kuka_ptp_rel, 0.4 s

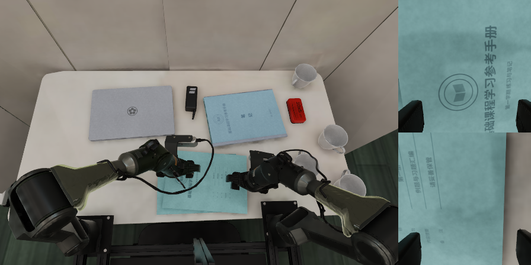R joints 31 75 -23 8 40 32, 128 -195 63, -3 17 -99, -13 -98 -16, 67. L joints -54 101 -54 -12 36 -38, 180 17 75, 4 -23 -97, -11 -97 23, 68. Camera -8 1 864, 38 -6 -92, -4 -100 5

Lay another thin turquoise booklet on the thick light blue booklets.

R: PTP_REL {A1 0.70, A2 -0.10, A3 0.13, A4 -0.73, A5 -0.36, A6 0.67}
R: GRIP(66.4)
L: PTP_REL {A1 -0.25, A2 0.02, A3 0.00, A4 0.07, A5 0.08, A6 0.30}
L: GRIP(67.4)
